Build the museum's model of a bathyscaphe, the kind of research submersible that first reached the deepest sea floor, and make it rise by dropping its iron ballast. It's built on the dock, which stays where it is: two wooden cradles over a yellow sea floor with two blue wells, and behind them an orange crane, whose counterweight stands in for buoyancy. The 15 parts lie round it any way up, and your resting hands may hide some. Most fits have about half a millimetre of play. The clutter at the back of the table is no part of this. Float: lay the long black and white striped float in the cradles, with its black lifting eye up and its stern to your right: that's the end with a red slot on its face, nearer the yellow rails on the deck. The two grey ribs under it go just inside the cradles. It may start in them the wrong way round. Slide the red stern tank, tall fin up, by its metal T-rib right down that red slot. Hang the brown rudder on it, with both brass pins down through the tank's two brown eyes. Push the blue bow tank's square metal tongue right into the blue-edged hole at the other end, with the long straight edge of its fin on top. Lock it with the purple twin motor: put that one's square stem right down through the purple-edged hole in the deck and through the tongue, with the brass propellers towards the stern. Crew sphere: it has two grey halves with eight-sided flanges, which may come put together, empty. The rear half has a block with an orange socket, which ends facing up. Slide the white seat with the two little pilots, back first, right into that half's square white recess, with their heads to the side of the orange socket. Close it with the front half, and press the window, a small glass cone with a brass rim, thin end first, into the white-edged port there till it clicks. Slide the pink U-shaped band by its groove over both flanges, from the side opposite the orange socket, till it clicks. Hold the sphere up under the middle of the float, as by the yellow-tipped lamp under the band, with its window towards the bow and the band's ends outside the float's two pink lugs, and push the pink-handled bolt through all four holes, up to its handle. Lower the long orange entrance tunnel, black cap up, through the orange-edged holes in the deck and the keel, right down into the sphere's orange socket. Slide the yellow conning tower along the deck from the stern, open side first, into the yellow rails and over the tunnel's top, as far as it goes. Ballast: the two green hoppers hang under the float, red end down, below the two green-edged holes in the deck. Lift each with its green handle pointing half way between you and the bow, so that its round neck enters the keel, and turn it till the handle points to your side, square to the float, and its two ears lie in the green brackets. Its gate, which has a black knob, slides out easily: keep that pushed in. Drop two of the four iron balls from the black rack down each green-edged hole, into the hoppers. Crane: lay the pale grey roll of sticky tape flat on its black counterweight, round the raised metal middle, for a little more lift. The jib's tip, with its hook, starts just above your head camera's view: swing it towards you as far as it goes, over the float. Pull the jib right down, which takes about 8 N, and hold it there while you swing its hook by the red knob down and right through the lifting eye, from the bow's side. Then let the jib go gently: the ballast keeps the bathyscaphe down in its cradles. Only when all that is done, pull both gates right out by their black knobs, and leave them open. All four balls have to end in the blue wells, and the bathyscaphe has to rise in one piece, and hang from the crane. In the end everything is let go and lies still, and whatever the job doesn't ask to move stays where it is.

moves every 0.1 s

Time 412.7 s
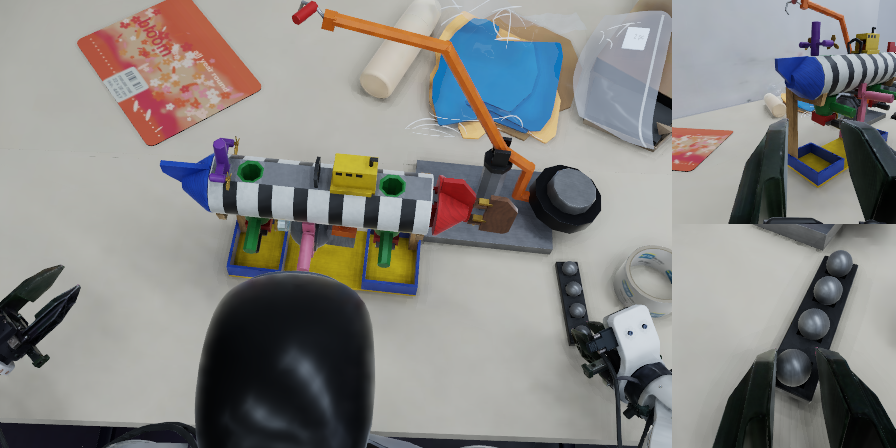C560 R581723337466551579592500539020e573682266 L434680333570480568570502428028e427689265

R485472500508497502500
R472476499512495502500
R465482499516494503500
R465487499515494503500
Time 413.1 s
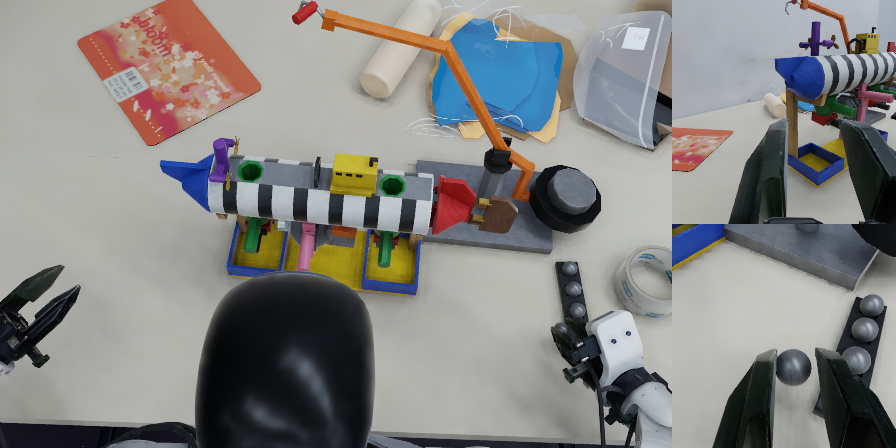C560 R571717336460539583590499544020e571682260 L434680333570480568570502428028e427689265

R465490498515494501500
R462493497514493500500
R459494496514493500500
R458493497513493500500
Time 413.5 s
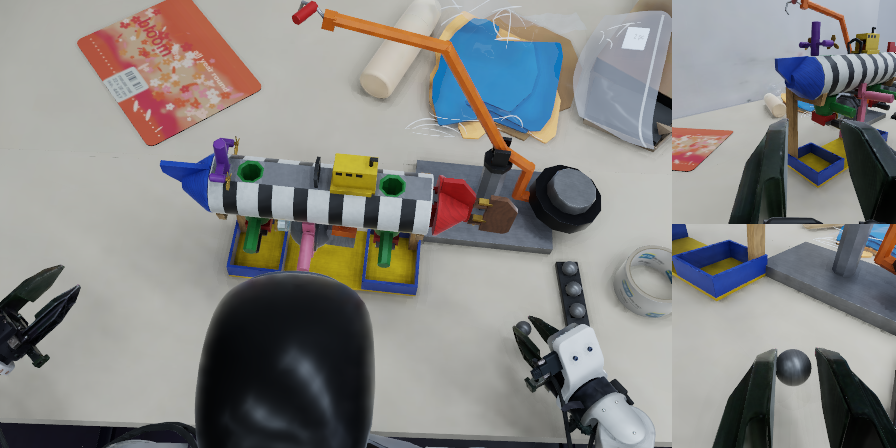C560 R560715335455526585587493548020e567686256 L434680333570480568570502428028e427689265

R457493496513492500500
R456493497513492499500
R456492497512491498500
R455489497512491498500
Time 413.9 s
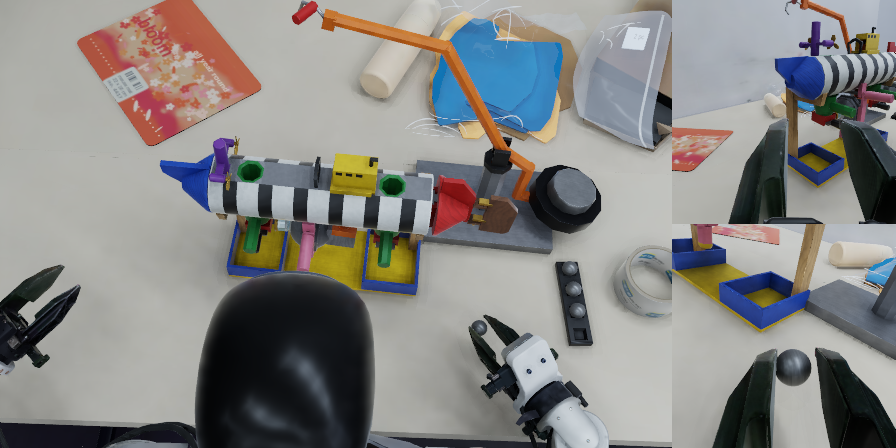C560 R544713334447513584582484554020e562690255 L434680333570480568570502428028e427689265

R455488497512490498500
R455486497511490497500
R456483498510489496500
R456481498509489496500
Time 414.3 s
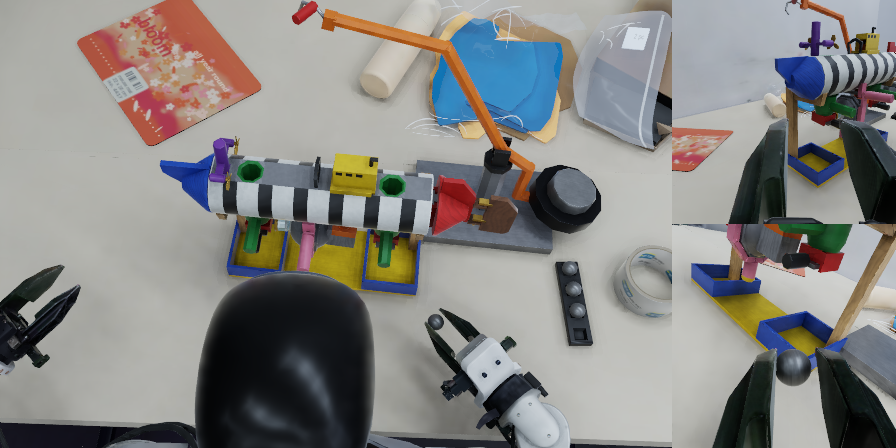C560 R532709334439506579576475560020e560693255 L434680333570480568570502428028e427689265

R452475499508487494500
R447468499508485492500
R447460500506483490500
R450458501504483489500
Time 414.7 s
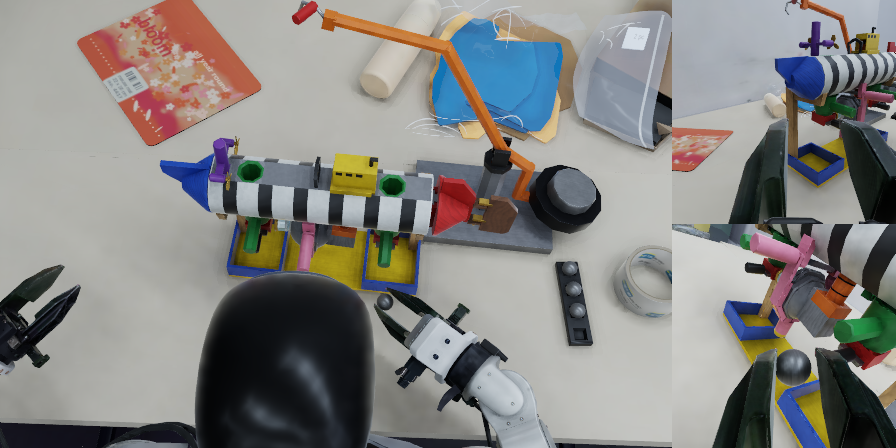C560 R514697336426506567559459570020e562693263 L434680333570480568570502428028e427689265

R454456503501484488500
R457456505498485489500
R461458508494486488500
R464463511491487487500
